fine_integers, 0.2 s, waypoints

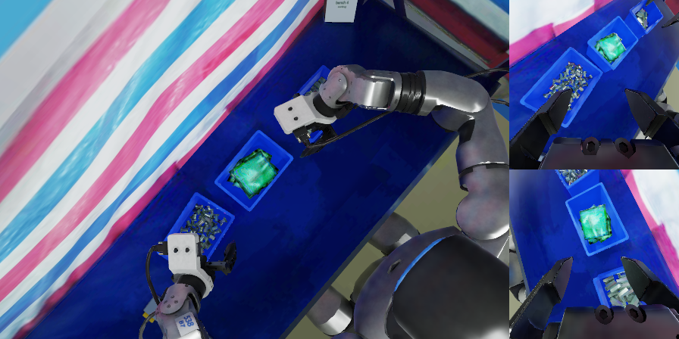R 301 -84 113, 5 57 -82, 94 -31 -16, 70. L 271 171 123, 24 -60 -77, -66 -68 32, 75. Camera 236 95 890, 10 -10 -99, -72 -70 0
30087,-8446,11261,-21644,-14774,-5197,6956,27054,17131,12323,24063,-8388,6094,7492

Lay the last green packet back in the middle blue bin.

29911,-9324,11951,-21840,-14201,-5371,7452,26991,17331,12214,24126,-8390,6008,7478
